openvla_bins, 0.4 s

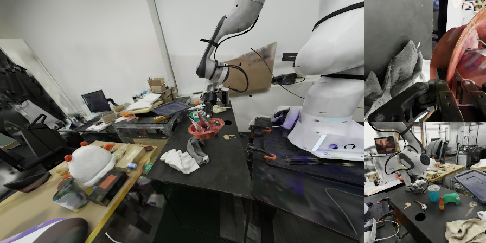R 143 -2 557, -18 92 -36, -37 -40 -84, 13. Camera 463, -22 -86 -46

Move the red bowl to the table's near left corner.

181 156 152 129 134 132 0
